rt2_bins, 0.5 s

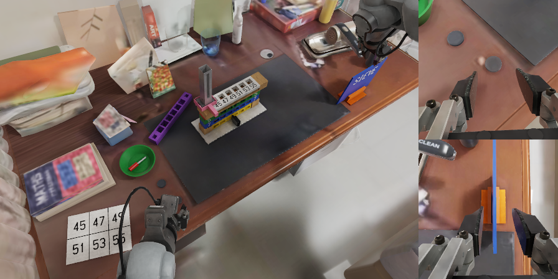R 602 -448 195, 6 -50 -87, -99 -12 0, 35. L 491 296 49, 53 -30 -79, -50 -86 -1, 42. Camera 231 308 814, 47 -22 -86, -44 -90 -1

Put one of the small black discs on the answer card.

0 128 128 128 128 128 128 167 142 122 109 128 128 128 147
